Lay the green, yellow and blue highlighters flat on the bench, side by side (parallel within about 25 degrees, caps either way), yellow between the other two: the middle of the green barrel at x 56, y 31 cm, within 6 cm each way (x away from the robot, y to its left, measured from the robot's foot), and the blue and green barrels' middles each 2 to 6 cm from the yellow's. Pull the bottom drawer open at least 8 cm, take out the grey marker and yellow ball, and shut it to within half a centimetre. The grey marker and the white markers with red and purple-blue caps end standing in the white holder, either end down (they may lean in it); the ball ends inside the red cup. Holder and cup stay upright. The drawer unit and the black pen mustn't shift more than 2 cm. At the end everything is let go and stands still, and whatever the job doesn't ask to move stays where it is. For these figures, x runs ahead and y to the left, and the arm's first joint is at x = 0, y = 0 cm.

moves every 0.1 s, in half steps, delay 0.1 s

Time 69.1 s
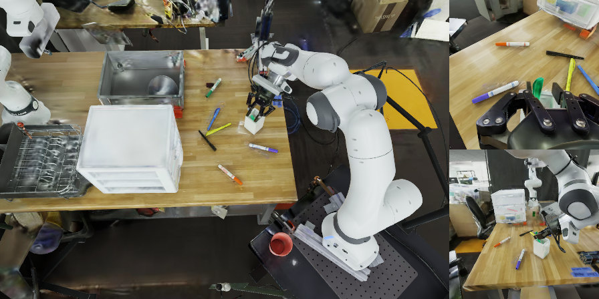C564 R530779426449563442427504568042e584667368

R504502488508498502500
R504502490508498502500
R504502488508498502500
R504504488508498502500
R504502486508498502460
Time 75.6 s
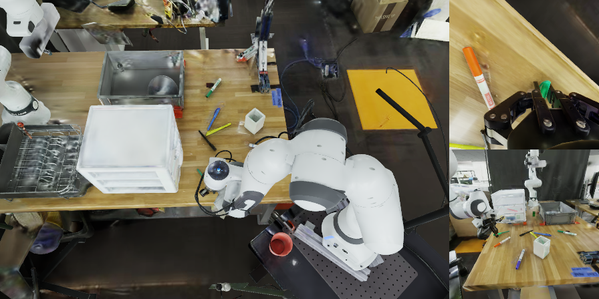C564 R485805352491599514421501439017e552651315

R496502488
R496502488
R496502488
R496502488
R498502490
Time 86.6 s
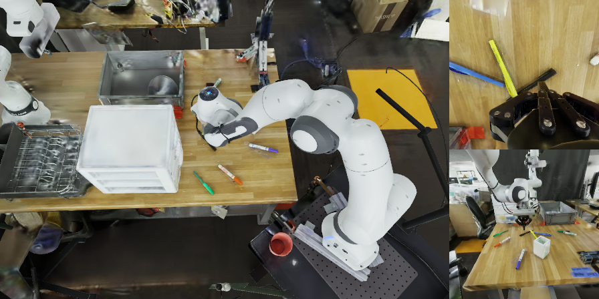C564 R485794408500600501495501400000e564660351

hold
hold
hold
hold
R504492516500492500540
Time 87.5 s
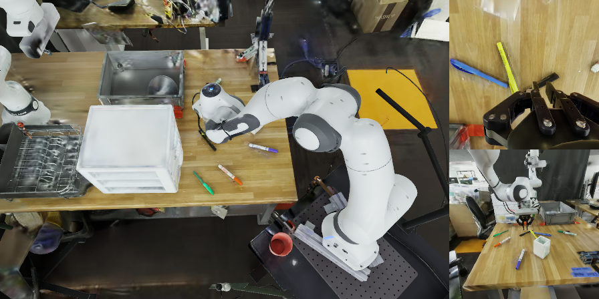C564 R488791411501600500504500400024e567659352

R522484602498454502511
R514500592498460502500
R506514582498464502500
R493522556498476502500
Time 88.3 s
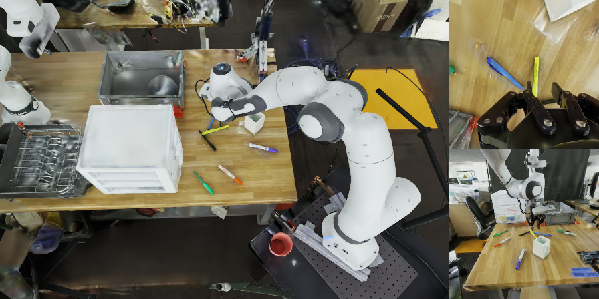C564 R495788428499600498532499405040e572662359

R484512516
R488512516
R492510514
R496506510
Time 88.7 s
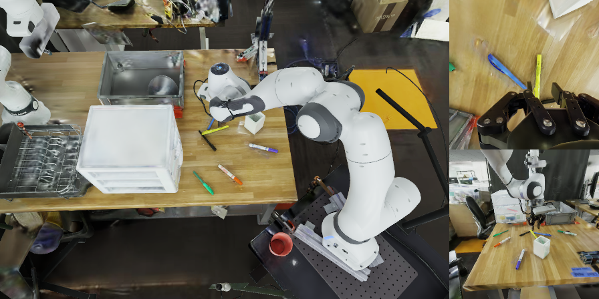C564 R493789429499600498533499406040e571664360

R498502504
hold
R500496498
R502496496
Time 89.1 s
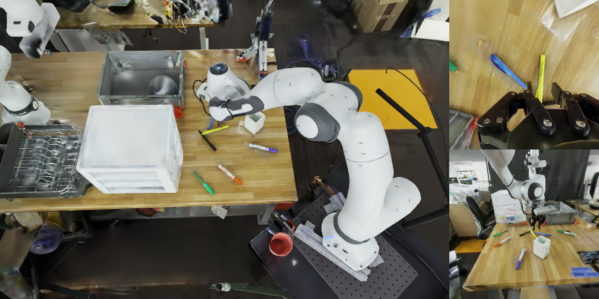C564 R493790431499600499534499406040e571666361

R502496496
R502496496
R502496496
R504498498
R504498498
R504498498
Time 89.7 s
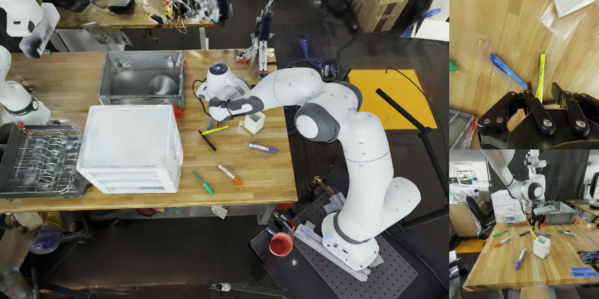C564 R493790430499600499533499406040e571666361

R504498498
R504498498
R504498498
R504498498
R504498498
R504498498
R504498498
R502500498
hold
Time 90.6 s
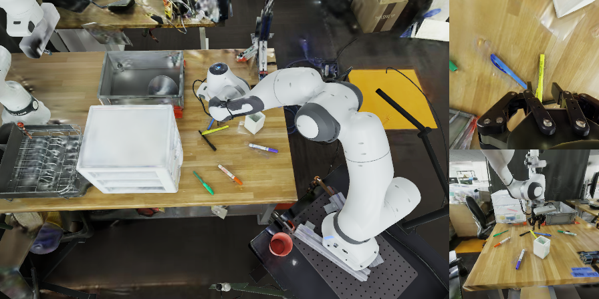C564 R493789430499600499533499406040e571666361

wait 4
R498516496502496500500
R496534488502494500500
R494558486504492500500
R490580488504492502500
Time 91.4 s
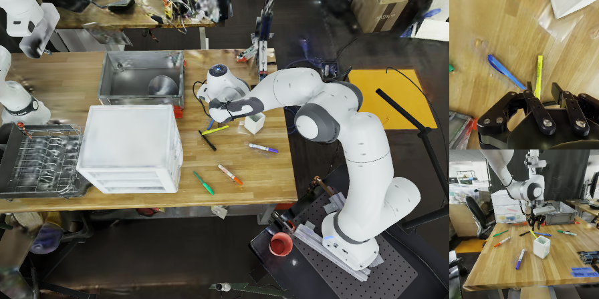C564 R494791429501600499534499406040e570666360

R488584496
R486582504
R488564508
R486548512
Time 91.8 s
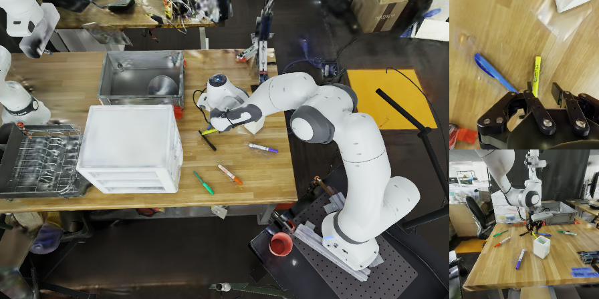C564 R494801426502600499537499407040e569669361

R484534514
R482528514
R482524514
R482524514
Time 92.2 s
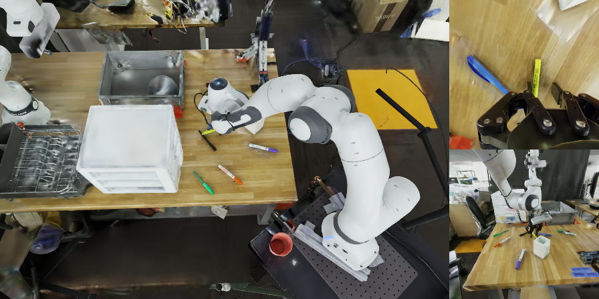C564 R495804426502600499537499407040e568671362

R482522514
R482520514
R482516514502502504460
R482514516502502504460
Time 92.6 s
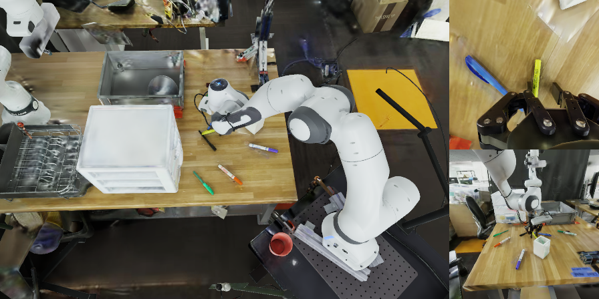C564 R495805426501600500537499407039e568672362

R484514514502500502462
R486512508500500502472
R490512502500500500481
R494514496498500500489
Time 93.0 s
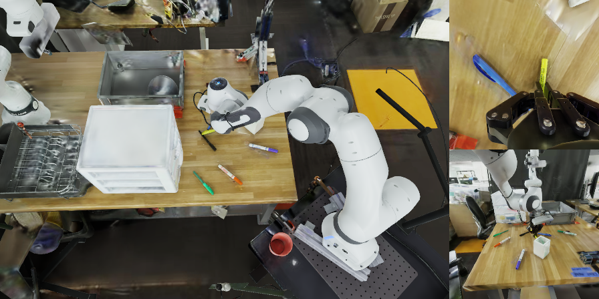C564 R493805428500600501537501407010e567673363

R496514494498500500490
R498514494498500500490
R498512494
R498512494
R500500492
R500488492
R498472478498510500490
R497456466498518500490
R493442438498532498490
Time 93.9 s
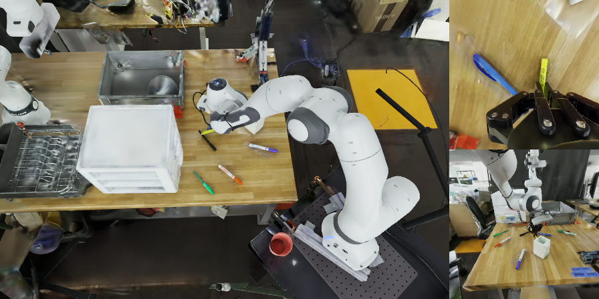C564 R492805428500600501536501407010e567673363

R494430416496544498490
R496434384496562496490
R499440364496574496490
R501454352496582494490
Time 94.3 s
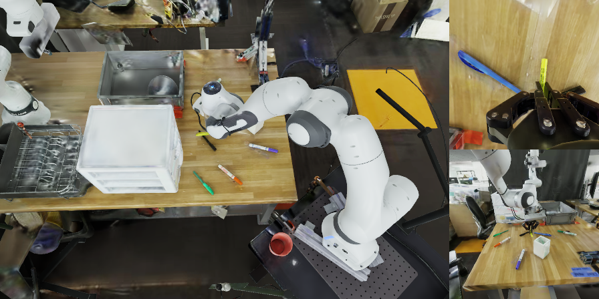C564 R487801418501600501513501401010e564668357

R501464348496586496490
R503472348498590496490
R503476352498590498490
R505484358498590498490
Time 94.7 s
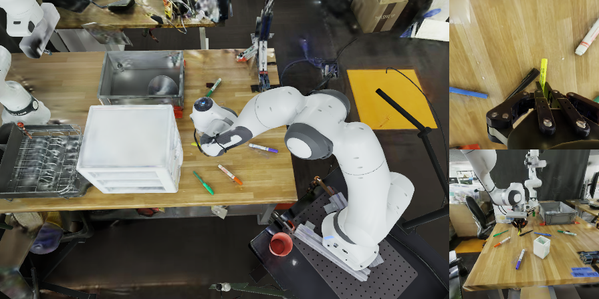C564 R482799397504600499470500404010e559661347

R505490364498588498490
R510498384498576498490
R510504402498566498490
R515508432498548500490
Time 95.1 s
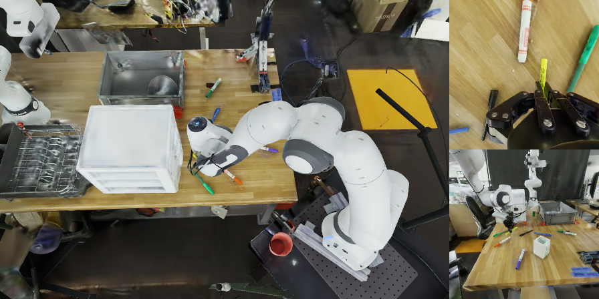C564 R479801379504600498438501422010e555658338

R517510456496536500490
R520508478496522500490
R520508490496514500490
R518506496498508502490
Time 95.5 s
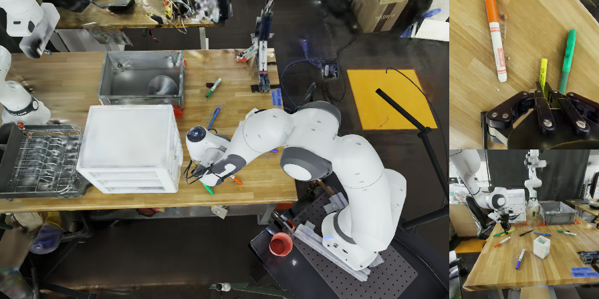C564 R479805370505600497424502435010e552659334

R514502494498506502490
R514504494498506502490
R514506494
R514506494
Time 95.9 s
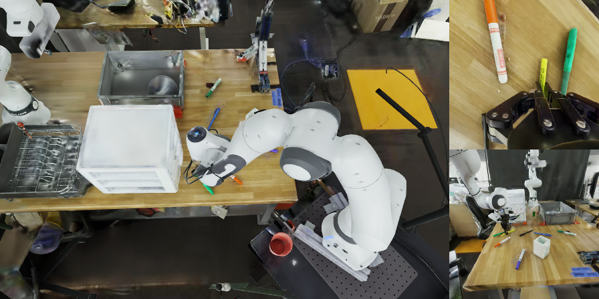C564 R479805371505600497423502437010e552659334

R516506494
R514506494
R514506494
R514506494
R516506494
R516506494
R514506494
R510500494
R506496496
R506494496496504502514
R506494496496504502513
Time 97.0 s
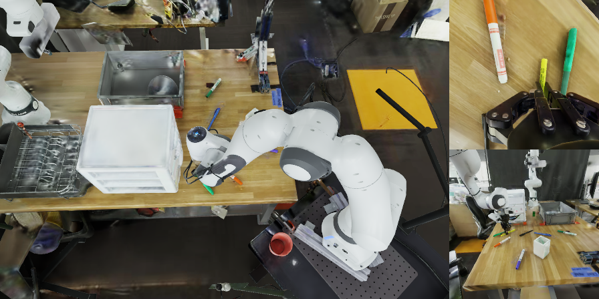C564 R479805371505600497422502437010e552659334

R506480496496504500513
R508466494494504500505
R512440486486508496500
R517414476476512493500
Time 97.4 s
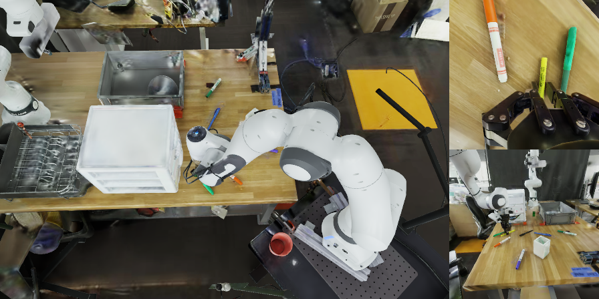C564 R478805371505600497422502438023e553658334

R527382457458518489510
R533360443442524489510
R539344431428530500508
R542338425418534508500
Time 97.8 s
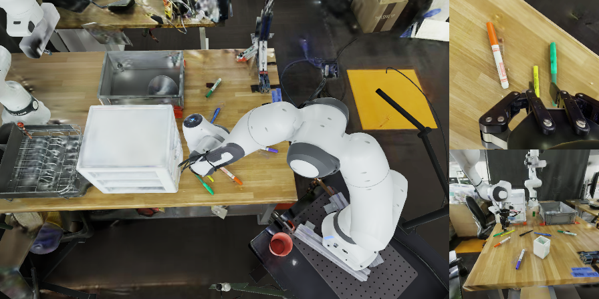C564 R481793366510597479415497448033e557654335

R540338425418536524500
R534340427421540538500
R521360444433544555500
R515380458445546565500
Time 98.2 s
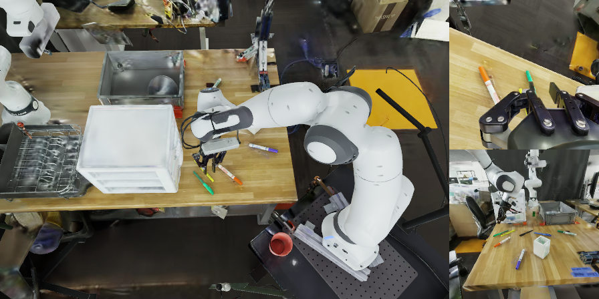C564 R483772359492582443408472473033e568647339

R502418486466546575500
R490448508480548578500
R479484532498548576500
R473508547510548574500
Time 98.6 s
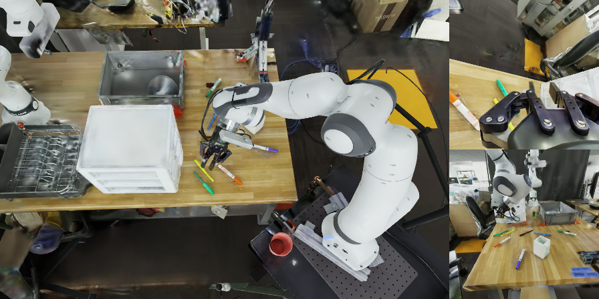C564 R480762360450558436421438505033e578643342

R471522551519544570500
R469530553525542565500
R471532555531540561500
R471532557537540559500
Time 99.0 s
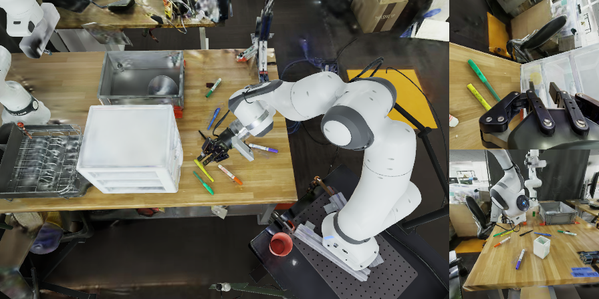C564 R475766368421540454449415515033e580646347

R475526555539538553500
R477520550539536549500
R481508542533530541500
R485500540529528535500
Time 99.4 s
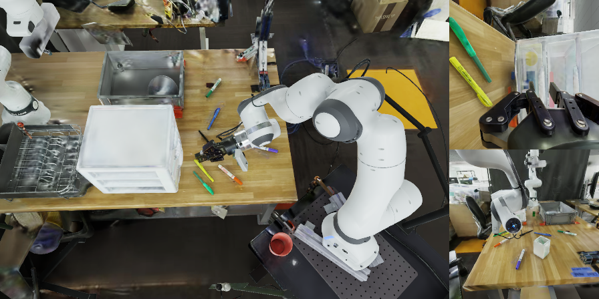C564 R470773375407525474473404506033e578653355

R489490532521520526500
R493482524514514516500
R494476520510510512500
R496472516508508510500
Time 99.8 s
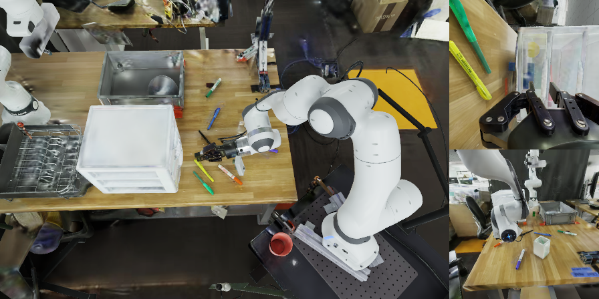C564 R469776377403517482482402501033e578658359

R498472514508506508500
R500474512506506508500
R502478510506506506500
R504484506504504504500
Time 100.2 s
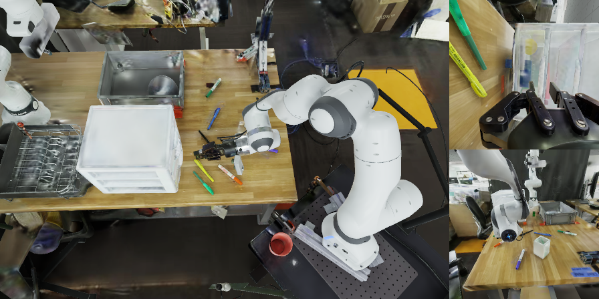C564 R468775378403516484484401499033e578658359

R506490498
R506494494
R506496492
R506496492
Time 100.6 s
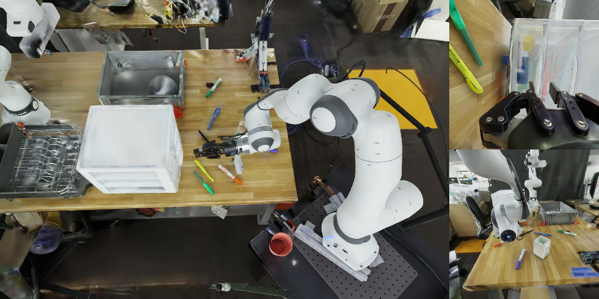C564 R468773380402514486487401497033e579658360

R504496496
R502496498
hold
hold
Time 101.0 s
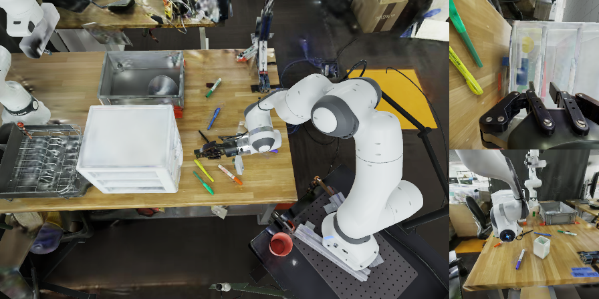C564 R469772379402514486486401497033e579657359

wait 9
R486506498
R472508497
R448512493
R426516492
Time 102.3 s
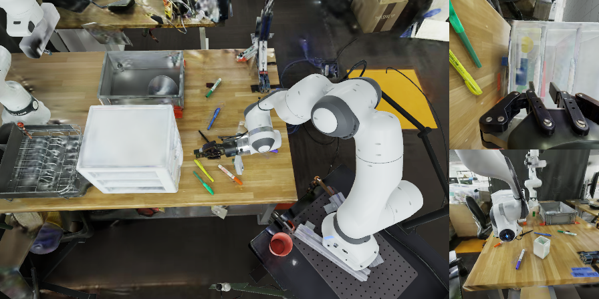C564 R468772379402514486486401497033e579656359

R416520492
R412524494
R428524498498500498500
R444524503
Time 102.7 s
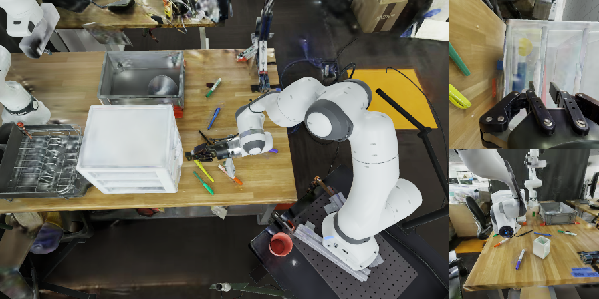C564 R458772376402513486487401497033e574659358

R464520509
R476518511
R484514510
R486512510
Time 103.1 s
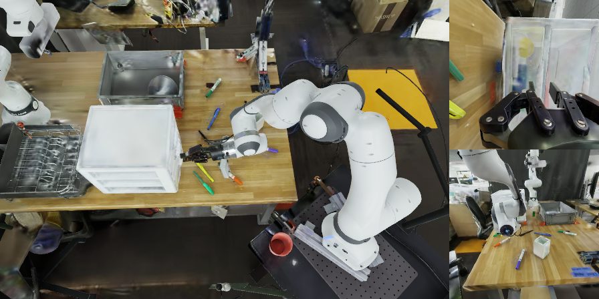C564 R454773376402513486487401497033e572661358

R486512508
R486512508
R488510506498500498467
R490506502498500498467
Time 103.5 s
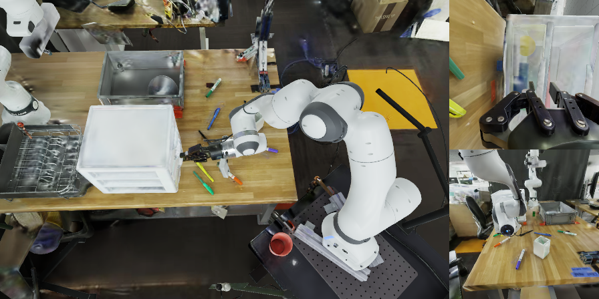C564 R454774377402514486486401498031e572662359

R494504500500500498469
R498502498500500500479
R500502498500500500485
R500502498500500500485
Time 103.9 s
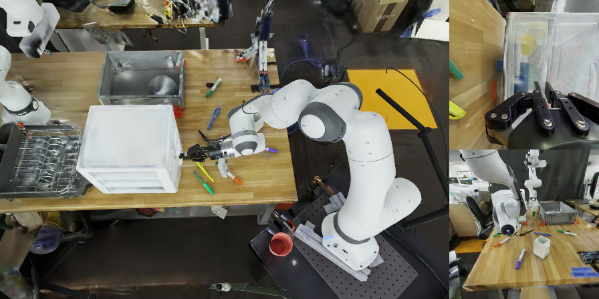C564 R453775377402514486486401498015e572663359

R546500499500500500485
R594498500
R634498499
R666498501
R676498500
R672498498
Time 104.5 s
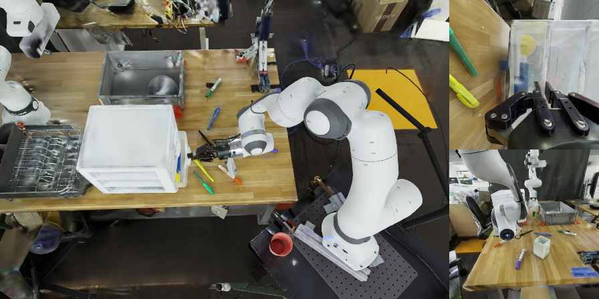C564 R464775377402513486487401500015e576660360

R660498499
R648496497
R634496497
R624496497
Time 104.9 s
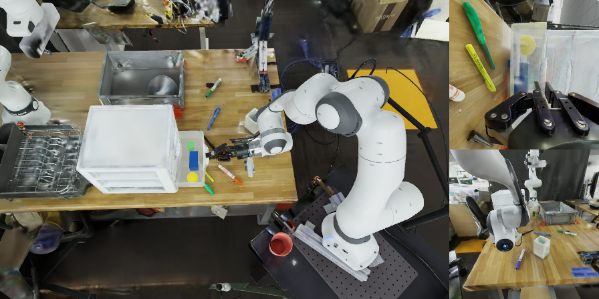C564 R482775377402513486487401500015e584655360

R612496496
R604496496
R592496494
R582496494
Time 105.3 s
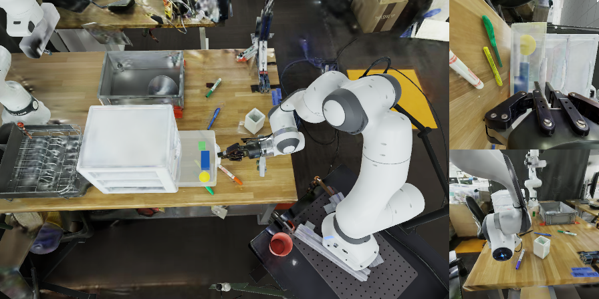C564 R494775378402513486487401500015e588653360

R570496495
R562496495
R550496493
R542496493
